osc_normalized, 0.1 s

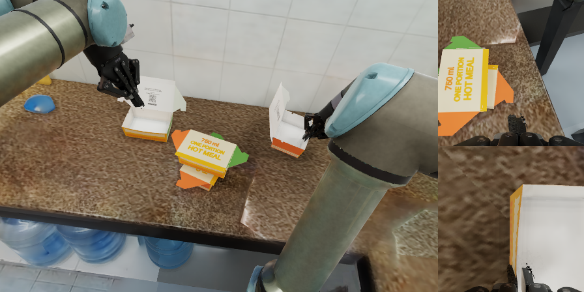R 629 -445 83, 15 30 -94, 43 84 33, 7. L 495 112 340, -20 -42 -88, -90 43 0, 1. Camera -25 -14 772, 66 -11 -75, -7 -99 9

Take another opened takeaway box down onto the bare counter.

[0.008, -0.069, -0.062, 0.000, 0.000, 0.000, 0.83, 0.000, 0.000, 0.000, 0.000, 0.000, 0.000, 0.99]
